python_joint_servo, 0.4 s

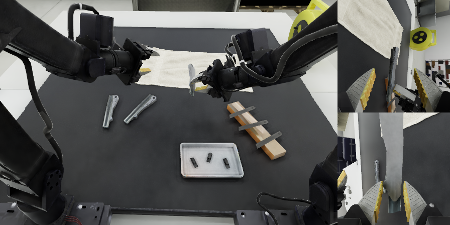R joints 21 98 41 17 -33 52, 355 -39 111, 43 73 -53, -5 -57 -82, 24. L joints -13 85 34 24 24 -64, 374 93 171, 69 -61 -40, 12 -45 89, 49. Camera -185 19 509, 73 3 -69, 4 -100 0
right.servo_j([0.365, 1.704, 0.716, 0.302, -0.580, 0.906])
right.gripper.move(0.024)
left.servo_j([-0.222, 1.487, 0.601, 0.426, 0.414, -1.121])
left.gripper.move(0.049)

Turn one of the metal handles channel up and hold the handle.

right.servo_j([0.295, 1.857, 0.587, 0.973, -0.798, 1.635])
right.gripper.move(0.000)
left.servo_j([-0.310, 1.822, 0.583, 0.922, 0.533, -1.645])
left.gripper.move(0.048)
